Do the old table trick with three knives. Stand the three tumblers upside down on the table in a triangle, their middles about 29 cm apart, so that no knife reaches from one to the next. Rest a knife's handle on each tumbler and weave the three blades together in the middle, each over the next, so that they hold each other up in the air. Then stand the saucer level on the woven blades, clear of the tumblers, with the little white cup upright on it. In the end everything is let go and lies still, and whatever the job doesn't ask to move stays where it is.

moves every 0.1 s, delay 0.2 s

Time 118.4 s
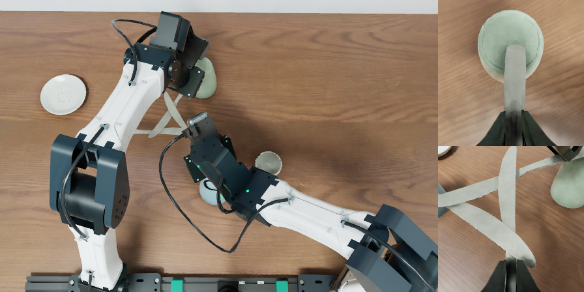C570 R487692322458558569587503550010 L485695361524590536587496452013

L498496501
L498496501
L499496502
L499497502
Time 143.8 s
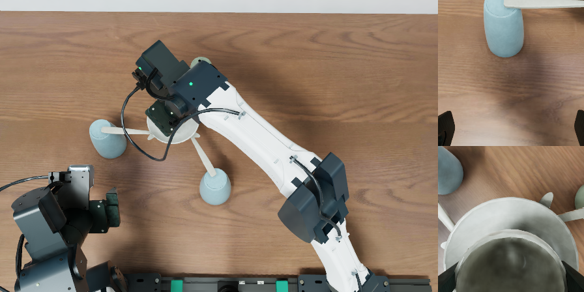C570 R474684335473592527570500571064 L437684292501573569600499500089

R500496500
R500496501
R499496501
R499496501
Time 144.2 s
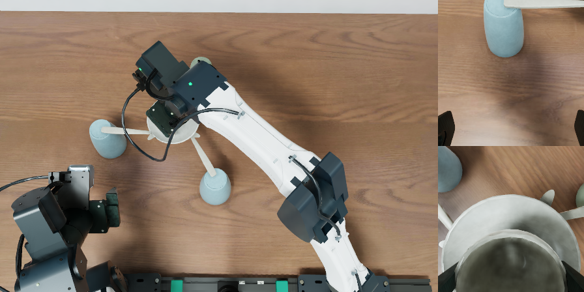C570 R475685335474593526570500571064 L437684292501573569600499500089

R499496501
R499497501
R500498501
hold
hold
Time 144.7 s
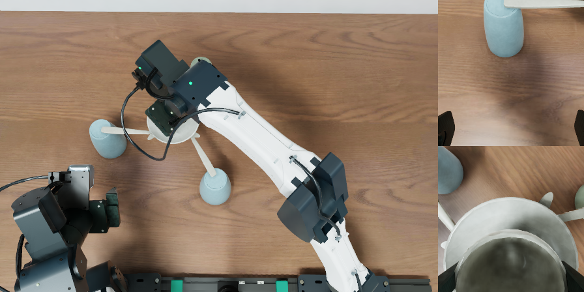C570 R474684335473592527570500571064 L437684292501573569600499500089

hold
R501501499
R502502498
R502504497
R503506497
R503504497
R503501497
R504501496
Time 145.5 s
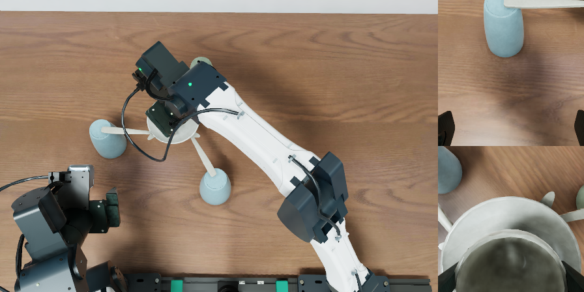C570 R474685335473592527570500571064 L437684292501573569600499500089

R504501496
R504501496
R504501496
R503501496499500500523
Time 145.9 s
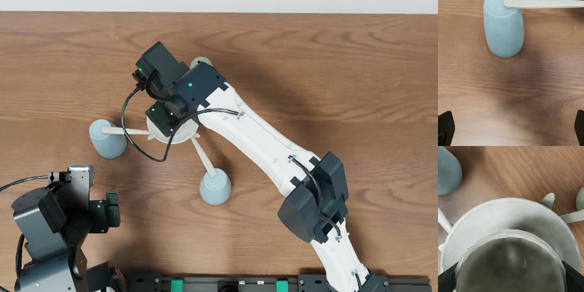C570 R474685335473592527570500571064 L437684292501573569600499500089

R502501497499500500523
R501499499500500500513
R500496500
R499495500
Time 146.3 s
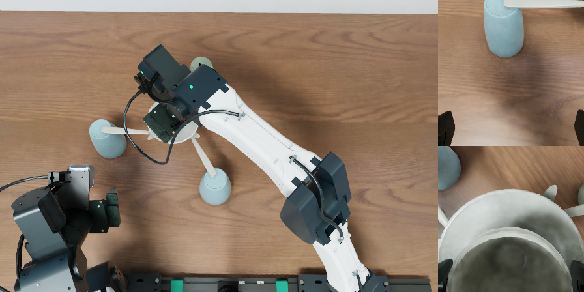C570 R475687334474593526570500571086 L437684292501573569600499500089

R500495500
R501490499
R502486498
R506474495
R509463492
R516458491504503504500
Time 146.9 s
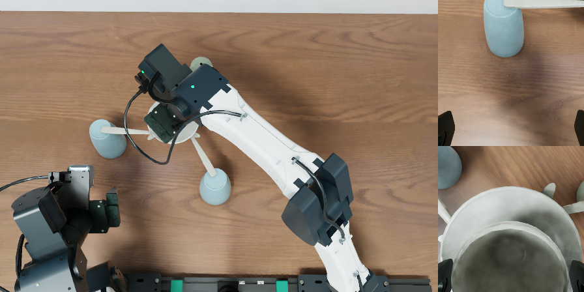C570 R476685333474593526570500571086 L437684292501573569600499500089

R524459490506505506500
R526471489504506504500
R530490488502508502500
R535507491501511501500
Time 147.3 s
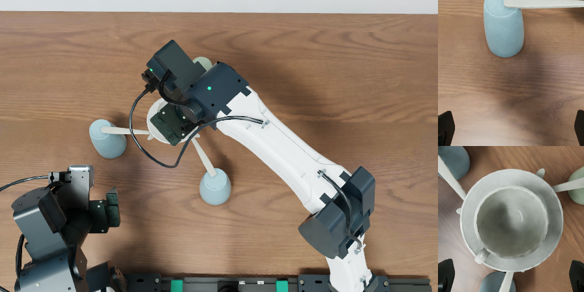C570 R482673328472592528571500571086 L437684292501573569600499500089

R538514492500512500500
R540511493501513501500
R541508492503513502500
R538508492502512501500
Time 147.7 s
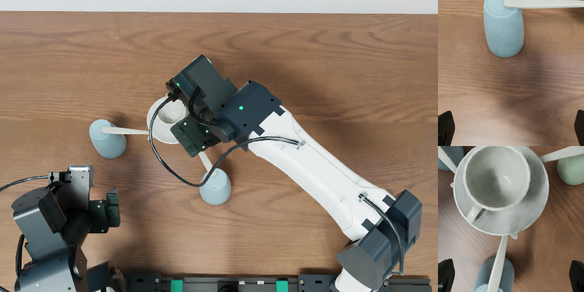C570 R492672323471590532575501566086 L437684292501573569600499500089

R539508492502512501500
R540510492503513501500
R538511492502512500500
R539510492502513500500
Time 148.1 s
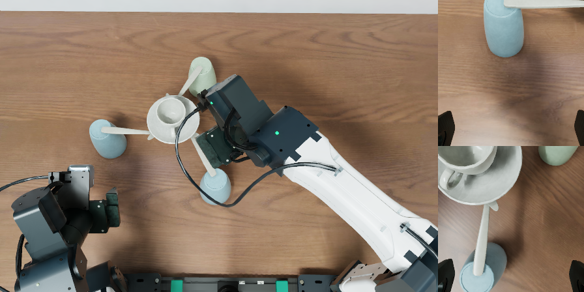C570 R505674317472587539582501557086 L437684292501573569600499500089

R540510493503513501500
R538511493502512501500
R538509492503512500500
R539510492503512500500
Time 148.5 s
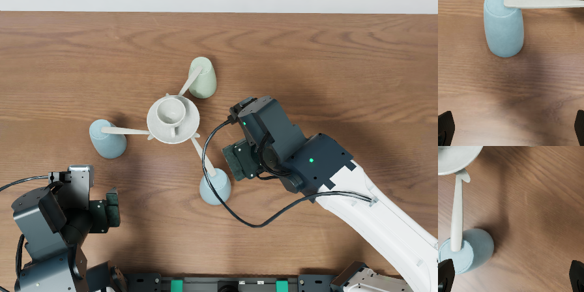C570 R516675313474586545587501549086 L437684292501573569600499500089

R537511492502512500500
R538510493502512500500
R539511492502512500500
R537511492502512500500
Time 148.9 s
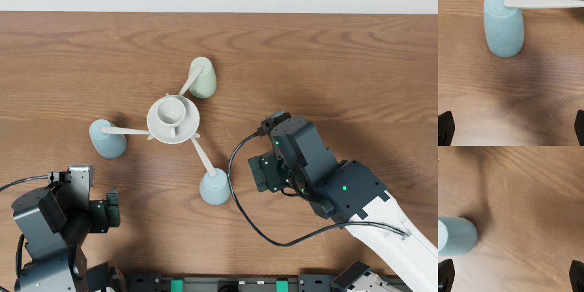C570 R528677308476583551591501541086 L437684292501573569600499500089

R538510491503512500505
R539510491503512500505
R537510491502511499500
R537510491501510499500
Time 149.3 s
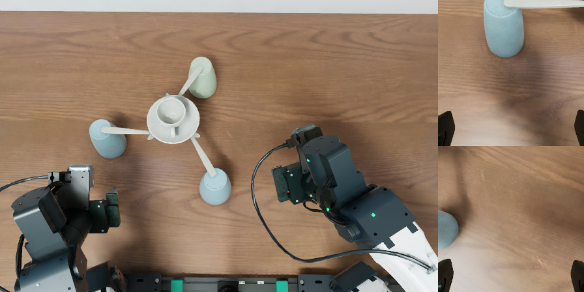C570 R540679304481580557595501530089 L437684292501573569600499500089

R539513488500510498500
R536514487500508498500
R534513486500506499500
R533513486499506499500
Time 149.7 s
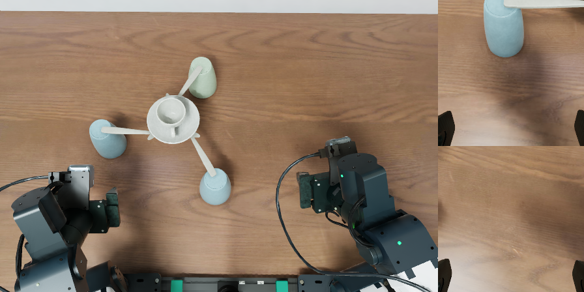C570 R554680300489576564599501516090 L437684292501573569600499500089

R530513486498504499500
R516511491
R511509492498499500500
R511510492498499501500
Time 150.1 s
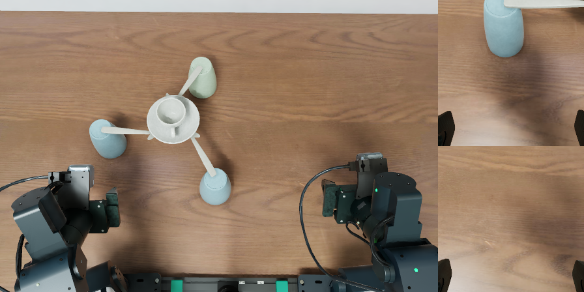C570 R566681296497573568600499505090 L437684292501573569600499500089

R513510492498501501500
R510509494
R506508495497498502500
R504508495497498502500
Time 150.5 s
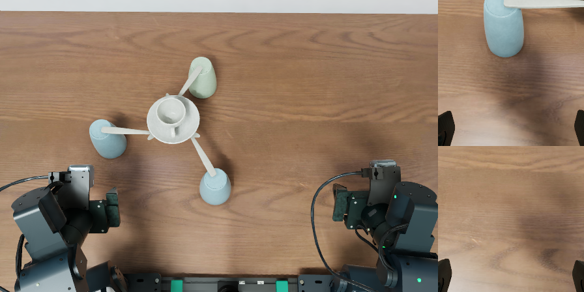C570 R572682293501571570600499501090 L437684292501573569600499500089

R503508495498498502500
R503507496498499502500
R504507496498499502500
R503507497497499502500
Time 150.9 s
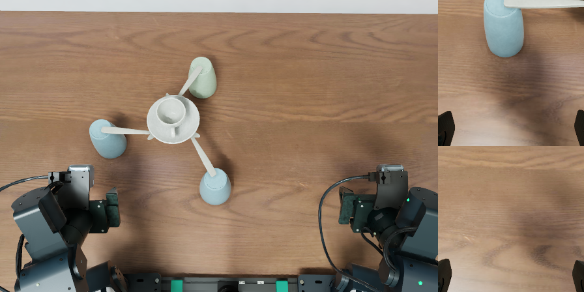C570 R575683292502571571600498499090 L437684292501573569600499500089

R500507497497498502500
R497506498497497502500
R497506499497498503500
R498506499497499503500
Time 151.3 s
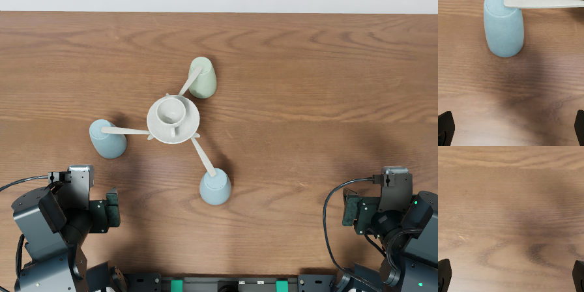C570 R577683291503570571600498499090 L437684292501573569600499500089

R498506499496499503500
R498506499496499502500
R499505500497500502500
R500502500
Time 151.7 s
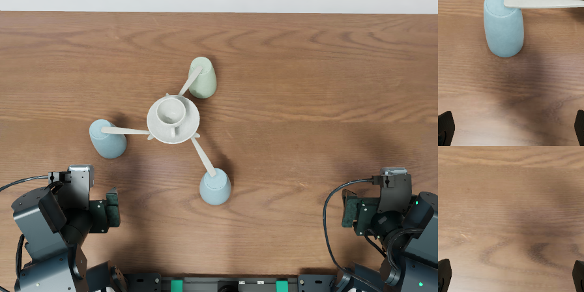C570 R576684291501571570600499500090 L437684292501573569600499500089

hold
hold
hold
hold
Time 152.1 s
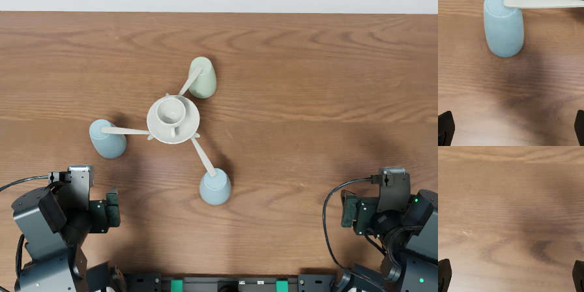C570 R576684291500572569600500500090 L437684292501573569600499500089

hold
hold
hold
hold
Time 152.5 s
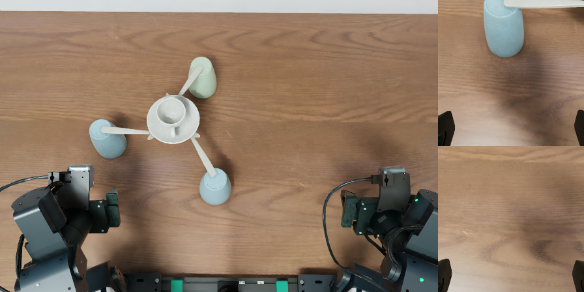C570 R576684291500573569600500500090 L437684292501573569600499500089

hold
hold
hold
hold
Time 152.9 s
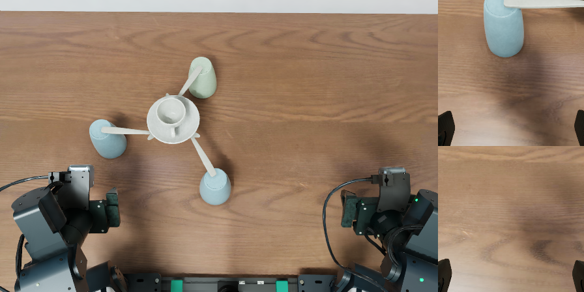C570 R576684291500573569600500500090 L437684292501573569600499500089

hold
hold
hold
hold
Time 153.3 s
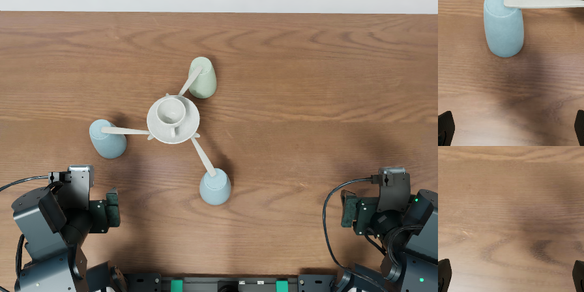C570 R576685291500573569600500500090 L437684292501573569600499500089

done
